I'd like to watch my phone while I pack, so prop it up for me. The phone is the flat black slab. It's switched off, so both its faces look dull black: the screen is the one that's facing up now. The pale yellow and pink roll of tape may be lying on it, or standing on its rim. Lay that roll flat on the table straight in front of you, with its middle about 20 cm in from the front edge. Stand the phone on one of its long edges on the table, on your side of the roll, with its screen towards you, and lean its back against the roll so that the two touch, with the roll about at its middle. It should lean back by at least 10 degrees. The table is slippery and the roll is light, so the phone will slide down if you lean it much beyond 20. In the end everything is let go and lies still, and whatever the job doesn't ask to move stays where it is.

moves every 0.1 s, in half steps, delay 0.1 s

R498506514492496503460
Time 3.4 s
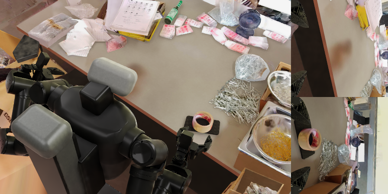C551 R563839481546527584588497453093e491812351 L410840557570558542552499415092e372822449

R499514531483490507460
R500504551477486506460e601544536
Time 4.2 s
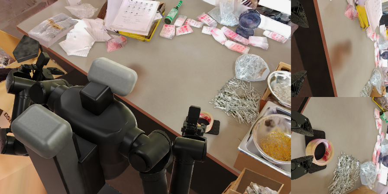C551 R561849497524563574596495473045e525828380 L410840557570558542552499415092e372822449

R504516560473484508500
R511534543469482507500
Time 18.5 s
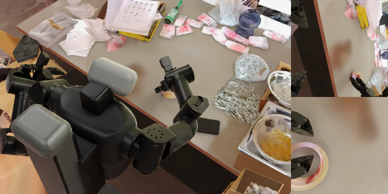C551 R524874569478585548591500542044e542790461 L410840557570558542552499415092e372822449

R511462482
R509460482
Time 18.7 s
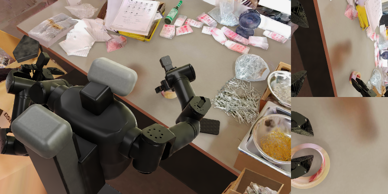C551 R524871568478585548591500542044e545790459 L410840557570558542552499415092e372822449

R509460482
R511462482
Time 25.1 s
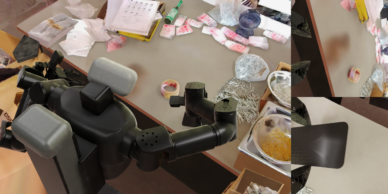C551 R571872516522596520515477596086e574767433 L427841559570560538549499413053e370822456

R476472516536500496490 L619500507500514502500
R481472517536500496490 L618500505498514502500e510512586
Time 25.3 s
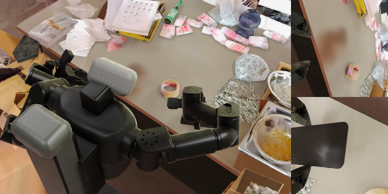C551 R570869518524592532515464592086e575768429 L438842560571561536546499411053e370823462

R478472516536500496490 L616496501499514504500
R480472515536500494490 L617494495499516504500
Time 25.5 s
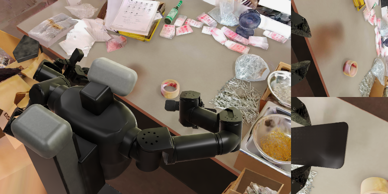C551 R568866520526586544514452587086e576770425 L449842560571562532542499409053e372824471

R478474516536500494490 L616490489499518504500
R478474516536500496490e498544466 L613488485499518504500
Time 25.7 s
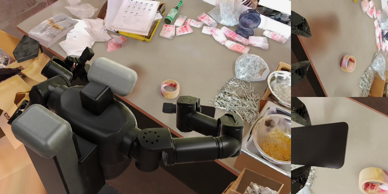C551 R566863522528579555512441579086e577773421 L460842559572564528538499407053e375825480

R480476515534500496490 L612486481499520504500
R480478515534502496490 L612486480499520504500
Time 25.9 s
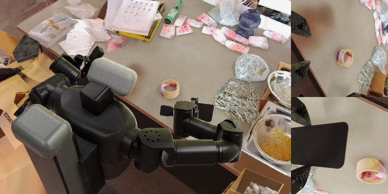C551 R564861524529571565511431571086e576777418 L471841558572565523532498405053e379825490

R479480518536502496490 L612484476499520506500
R477482520536500496490 L611484472497520507500
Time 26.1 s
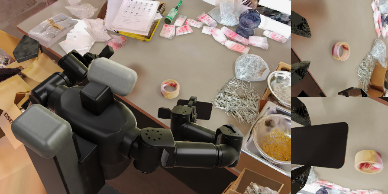C551 R562858526531561573510422561086e576782416 L482840556572567518526498403053e386825498

R479484518536500494490 L608482466497522507500
R479482520536502494490 L603482461498526502500
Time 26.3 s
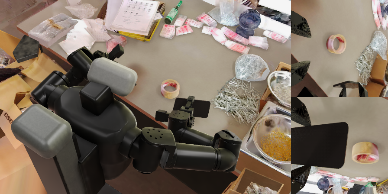C551 R559856528531550580508414551086e574787415 L493838553572568512519497402053e393823506

R487492510520502497490 L561488474498516502500
R496500503 L521494491499502506500
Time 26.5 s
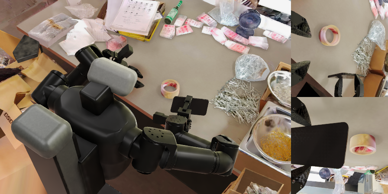C551 R557855529532541585507409541086e572791414 L502837549573569506510497401053e398821511

R498484512518500497490 L539492479497506509500e498426585
R487476522534500494490 L576484457496516513500e528406609
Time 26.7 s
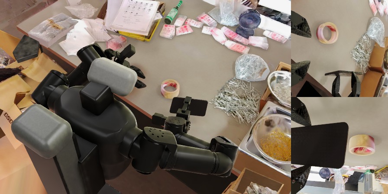C551 R557855530533538586506408538086e571794413 L504837548573569504509496400053e399820514

R479482522536502494490 L597472448496522513500e563398613
R477486520534502496490 L610466443496528515500e590400601
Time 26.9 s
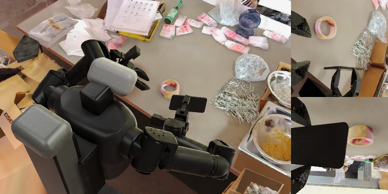C551 R555852532534526590504404526086e569798413 L510837544571571499504495400053e402815520

R483486517528500497490 L607478450496530513500e593406582
R492492511520502497490 L590492469499526508500
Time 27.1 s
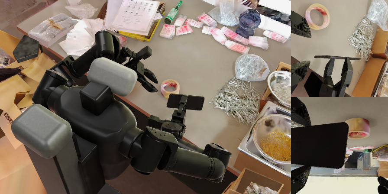C551 R552850534534515593503401515086e566803413 L521834538567573491494493400053e410806529

R499492506510502496490 L552516481499518508500
R501494506 L537514488499514506500
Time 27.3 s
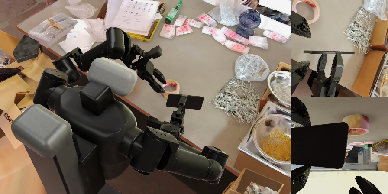C551 R552850534535510593502401510086e564805413 L528834535564575485486492401053e416800533

R505492503 L516510497501506504500e510472514
R505494503 L506504501e502484510
